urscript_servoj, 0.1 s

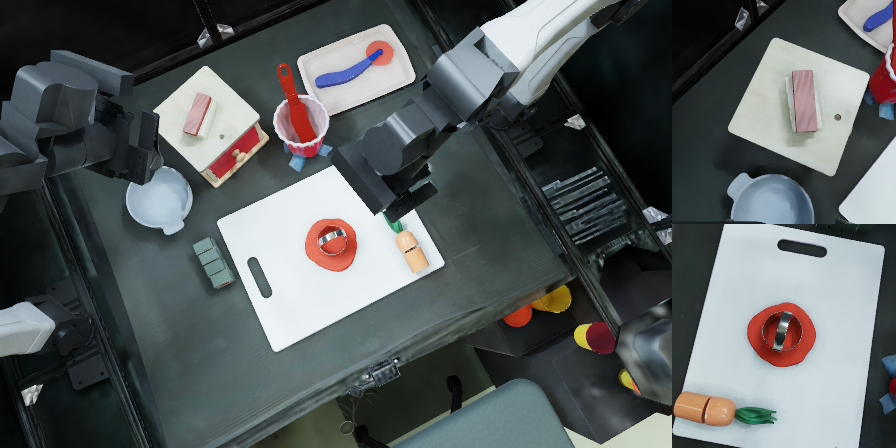R joints 3 84 77 -55 0 0, -54 -144 176, -8 46 -89, 99 17 0, 74. L joints 33 80 79 -57 -8 -12, 158 185 211, 37 -41 -83, -75 -67 0, 74. Camera -194 26 852, 18 -10 -98, -47 -88 0
servoj([0.0521, 1.4642, 1.3369, -0.9598, 0.0028, 0.0023]) # right
rq_move(1) # right
servoj([0.5697, 1.3904, 1.3767, -0.9863, -0.1392, -0.2066]) # left
rq_move(0) # left

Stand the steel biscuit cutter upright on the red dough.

servoj([0.0563, 1.4591, 1.3057, -0.9582, 0.0101, 0.0034]) # right
